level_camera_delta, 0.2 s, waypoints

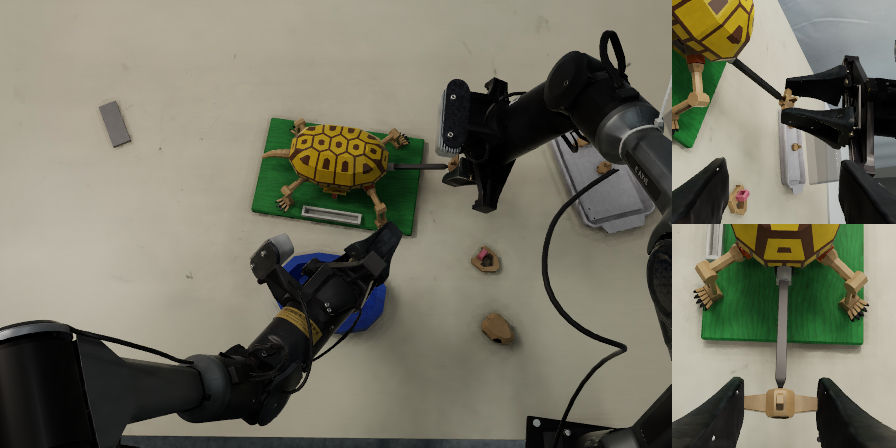R 138 769 347, -44 90 6, 16 1 99, 41. L 36 732 230, 59 29 76, 41 -91 4, 59. Camera 865, -1 94 33, 100 1 0

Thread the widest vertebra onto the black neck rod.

R496501501500500500494 L500500500500500500501
